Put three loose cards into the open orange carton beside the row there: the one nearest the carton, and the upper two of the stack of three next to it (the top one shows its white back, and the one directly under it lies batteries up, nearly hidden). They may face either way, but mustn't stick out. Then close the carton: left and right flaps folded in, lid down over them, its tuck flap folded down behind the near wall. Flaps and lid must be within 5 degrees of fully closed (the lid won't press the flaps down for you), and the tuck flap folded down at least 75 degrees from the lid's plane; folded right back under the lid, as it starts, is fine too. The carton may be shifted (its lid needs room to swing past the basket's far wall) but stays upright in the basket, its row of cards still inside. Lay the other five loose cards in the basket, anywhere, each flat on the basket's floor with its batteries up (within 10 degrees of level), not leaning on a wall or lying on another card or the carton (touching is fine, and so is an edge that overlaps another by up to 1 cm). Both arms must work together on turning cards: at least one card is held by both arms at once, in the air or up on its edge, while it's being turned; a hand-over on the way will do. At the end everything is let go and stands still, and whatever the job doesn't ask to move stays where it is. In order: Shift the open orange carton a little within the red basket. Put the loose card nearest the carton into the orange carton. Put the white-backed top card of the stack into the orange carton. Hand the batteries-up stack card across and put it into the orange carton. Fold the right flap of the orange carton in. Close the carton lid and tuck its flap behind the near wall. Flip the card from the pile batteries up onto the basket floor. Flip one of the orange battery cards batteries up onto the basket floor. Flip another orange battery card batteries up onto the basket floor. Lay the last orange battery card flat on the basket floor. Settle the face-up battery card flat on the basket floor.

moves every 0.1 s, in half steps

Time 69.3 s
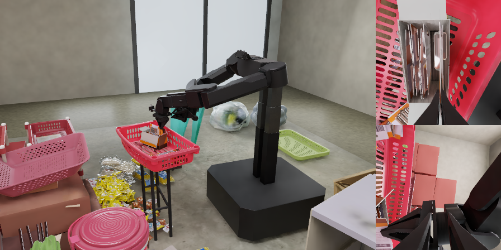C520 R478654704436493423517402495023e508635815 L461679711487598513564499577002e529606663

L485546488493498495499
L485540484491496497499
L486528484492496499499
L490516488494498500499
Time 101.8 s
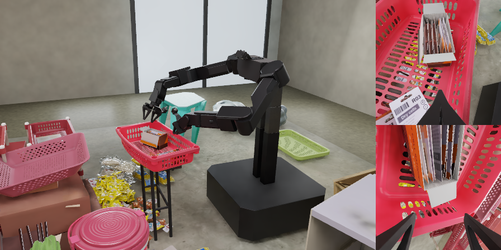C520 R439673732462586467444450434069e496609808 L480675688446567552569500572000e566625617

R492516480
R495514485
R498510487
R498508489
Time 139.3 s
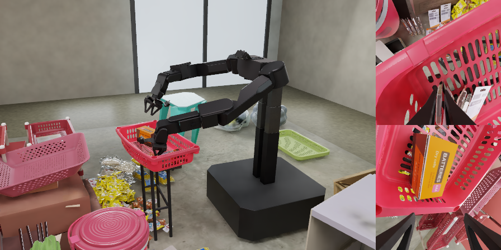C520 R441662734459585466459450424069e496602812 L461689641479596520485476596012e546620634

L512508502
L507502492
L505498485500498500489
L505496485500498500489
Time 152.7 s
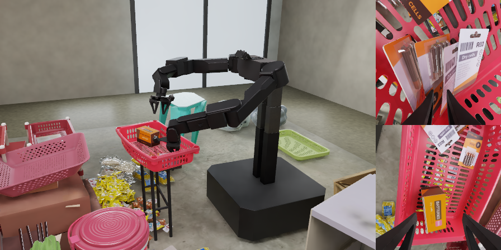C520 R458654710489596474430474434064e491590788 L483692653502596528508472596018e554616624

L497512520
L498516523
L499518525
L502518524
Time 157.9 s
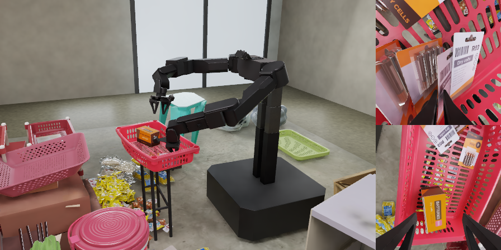C520 R458654710489596474430474434064e491590788 L482693657502596529509471595008e551616626

L508484520
L508478526
L507480528
L507480528504502499495
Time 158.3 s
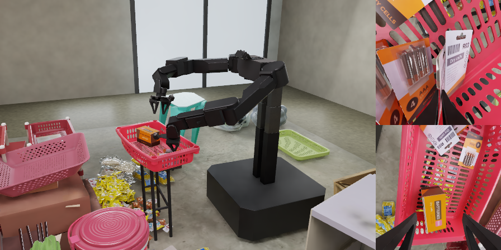C520 R458654710489596474430474434064e491590788 L482690662502596529509471595004e551615626

L503466522
L497452520
L489440519501506509500
L481430517500512517500e498452489
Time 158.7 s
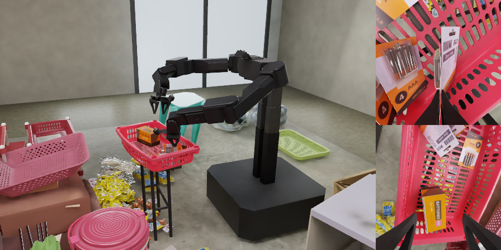C520 R458654710489596474430474434064e491590788 L482684667501595530512470595002e551612625

L485434512496520522500e504452482
L490442498493524525499
L492448493492526529499
L493448495494526530499
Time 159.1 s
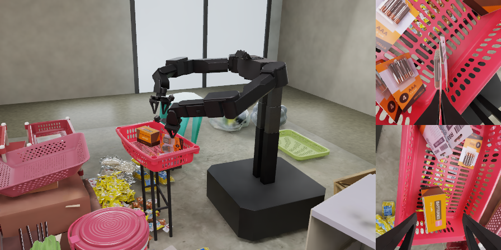C520 R458654710489596474430474434064e491590788 L479674671490595529534476591002e552605623

L491444497494526530499
L491444497492524529499
Re501488498 L491454495491524531499
Re501488498 L494462494493526531499
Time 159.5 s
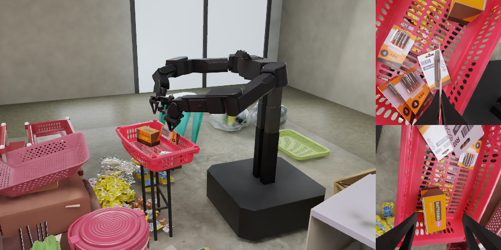C520 R458654710489596474430474434064e491589787 L477665674475592529555489583002e554602620

L498478487492524529499
L500484481492524529499
L502486484492524527499
L500486483492522529499e527504478
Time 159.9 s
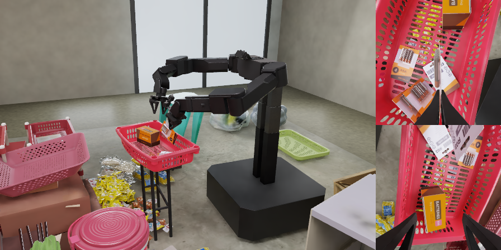C520 R458654710489596474430474434064e491588787 L477663674462587530570506571002e557601617

L499486485492524529499e526506480
L502488488497524526499
L505498487495522526499
L505502485495522526499
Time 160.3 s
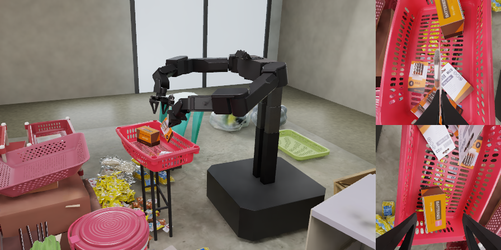C520 R458654710489596474430474434064e491588787 L475660674450579536580525555002e560601615

L509502488495524526499
L507502488493522525499
L509502488493522525499
L509502488495524526499
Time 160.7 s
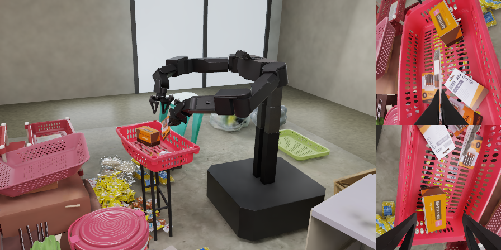C520 R458654710489596474430474434064e491588787 L474658675442569544581544538002e563601613

L509504488496524524499
L508506484494522523499
L507508486493522525499
L509508486493522525499
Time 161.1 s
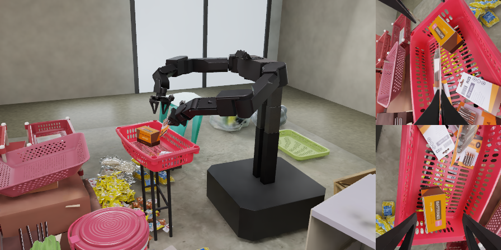C520 R458654710489596474430474434064e491588787 L474656675438558553576562520002e565601611

L511508487494522523499
L509506488494524523499
L507506488493524525499e518518492
L506508483493520525499e518520492
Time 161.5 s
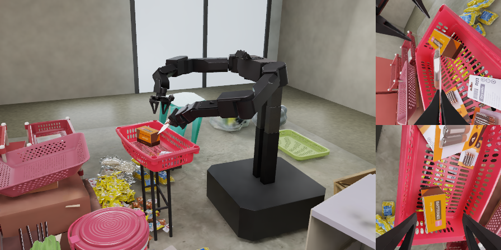C520 R458654710489596474430474434064e491588787 L476656677441549564565576502002e566602611

R520492480500506494500 L505508481497514520499
R540484459500512487500 L501502475494512517499
R545478446502510490500 L498502476494512517499
R535482455500504494500 L498506476495504509499
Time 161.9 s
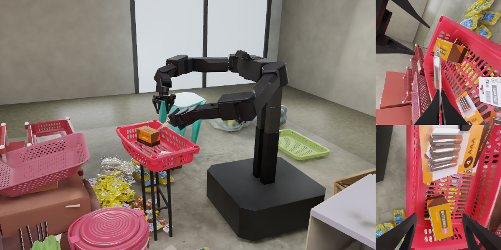C520 R466651704496596474422481440064e491586783 L476655677442542570553584493002e567604611

R536484460502504494500 L500510477495504509499
R540482459502512490500 L502506482496512516499
R546478449503508492500 L501510479495510513499
R540482455502502494500 L501518479495504507499
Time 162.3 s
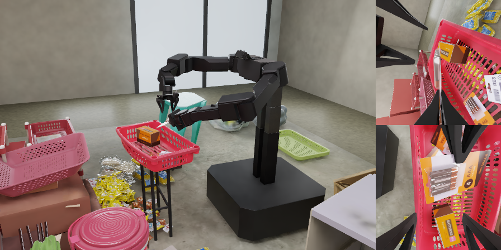C520 R473648696501597475416487447064e491584778 L476654677445537574544589488002e567604611

R529488461501500492500 L502512484494508511499
R520492469500504487500 L503510486493510512499
R511492470502506490500 L501512485497508509499
R503492474502506494500 L501514485497506509499
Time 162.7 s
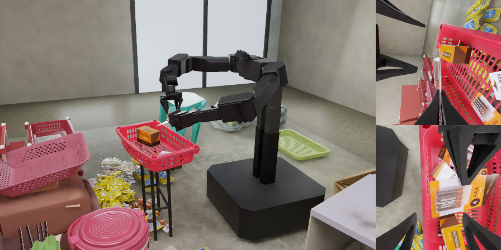C520 R479646691510596475415495448064e492583773 L476653676447534578534592483002e567605611

R497492480501506496500 L500516487495504507499
R495492485 L503514492
R488496485500502494500 L500510494496504505499
R486498484500500487500 L501508496497510509499
